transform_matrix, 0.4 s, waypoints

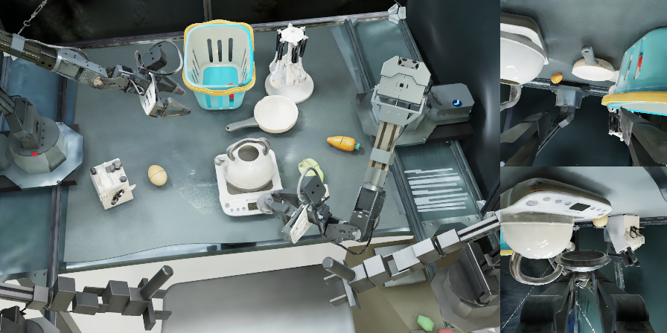R -265 -81 112, 66 72 -21, -74 67 0, 19. L 17 91 158, 4 -85 -53, 99 12 -11, 63. Camera -985 67 1247, 58 -8 -81, -14 -99 0
right matrix: -0.141 -0.742 0.655 -0.265 -0.159 0.670 0.725 -0.081 -0.977 -0.002 -0.213 0.112; gripper: 0.019
left matrix: -0.156 0.987 0.044 0.017 0.513 0.120 -0.850 0.091 -0.844 -0.110 -0.525 0.158; gripper: 0.063

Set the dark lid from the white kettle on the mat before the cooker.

right matrix: -0.130 -0.872 0.472 -0.291 -0.203 0.490 0.848 -0.093 -0.970 0.015 -0.241 0.073; gripper: 0.000
left matrix: -0.156 0.987 0.045 0.017 0.512 0.120 -0.851 0.091 -0.845 -0.109 -0.524 0.158
